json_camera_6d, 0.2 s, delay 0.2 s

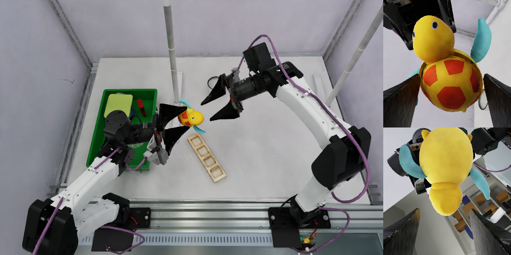R 51 -53 747, -89 33 32, 45 76 47, 54. L -21 -24 773, 99 -13 -3, 12 75 66, 69. Camera 941, -4 -50 -87
{"right": {"position": [0.051, -0.053, 0.747], "rotation": [0.088, -0.558, 0.825, 0.455, 0.759, 0.466], "gripper": 0.054}, "left": {"position": [-0.021, -0.024, 0.773], "rotation": [0.063, 0.654, -0.754, 0.119, 0.745, 0.656], "gripper": 0.069}}

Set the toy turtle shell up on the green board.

{"right": {"position": [0.147, -0.036, 0.768], "rotation": [0.153, -0.792, 0.590, 0.691, 0.513, 0.509], "gripper": 0.054}, "left": {"position": [-0.102, -0.033, 0.810], "rotation": [0.310, 0.338, -0.888, 0.255, 0.870, 0.421], "gripper": 0.045}}
